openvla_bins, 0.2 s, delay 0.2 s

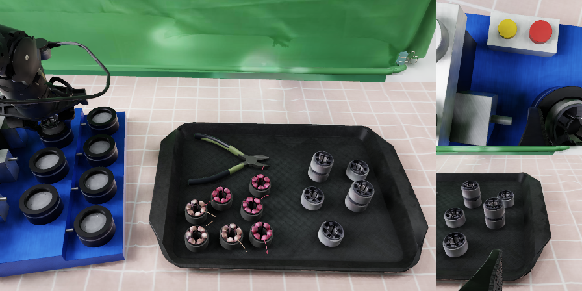R 313 150 393, -3 -49 87, 100 0 4, 100. L -288 -44 624, -16 31 94, 96 -17 22, 46. Camera 521, 2 -68 -73

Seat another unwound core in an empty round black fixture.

128 128 128 128 128 128 255 148 124 111 127 141 141 121
